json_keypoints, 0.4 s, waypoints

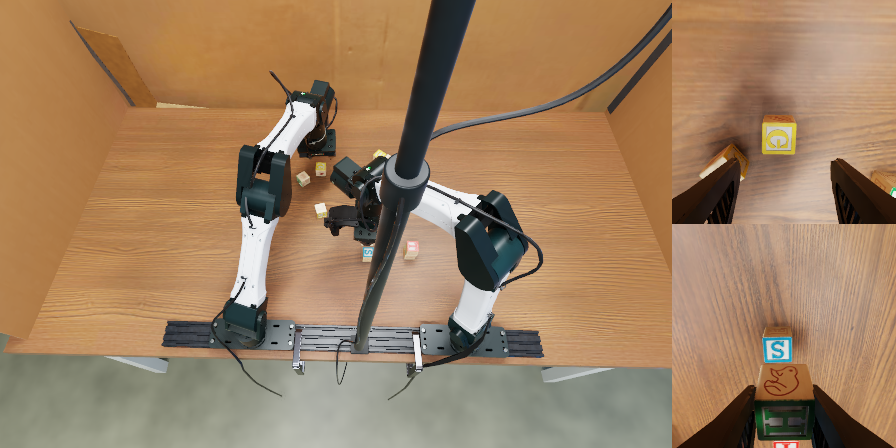R 226 -20 112, 0 1 -100, 100 -1 0, 29. L 498 109 86, 22 -5 -97, 1 -100 6, 55. Camera -196 30 930, 49 3 -87, 3 -100 -1
{"right": {"points": [225.5, -20.7, 232.0, 201.6, -19.8, 111.9, 250.6, -20.4, 112.2]}, "left": {"points": [471.7, 115.6, 202.6, 498.9, 72.2, 87.9, 498.0, 146.7, 83.7]}}

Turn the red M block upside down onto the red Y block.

{"right": {"points": [223.9, -22.9, 221.7, 211.7, -24.7, 102.0, 231.7, -24.6, 101.6]}, "left": {"points": [473.8, 109.5, 185.5, 499.8, 73.0, 68.3, 501.0, 146.7, 68.8]}}
